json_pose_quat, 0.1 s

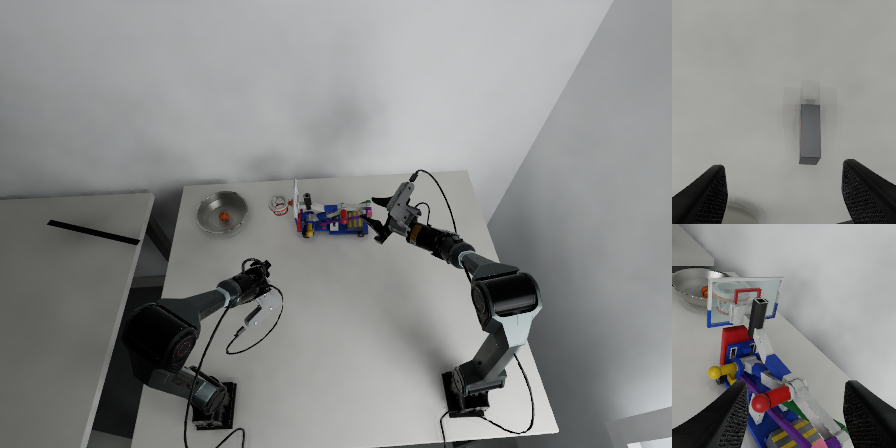R 419 -103 205, 64 72 -28, 77 -58 26, 56. L 283 244 83, 40 26 -88, -68 72 -9, 67. Camera -187 15 1029, 57 -2 -82, -4 -100 -1
{"right": {"position": [0.419, -0.103, 0.205], "rotation": [0.167, -0.677, -0.425, -0.577], "gripper": 0.056}, "left": {"position": [0.283, 0.244, 0.083], "rotation": [0.243, -0.369, 0.896, 0.047], "gripper": 0.067}}

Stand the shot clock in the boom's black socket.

{"left": {"position": [0.278, 0.259, 0.071], "rotation": [0.241, -0.354, 0.899, 0.093], "gripper": 0.066}}
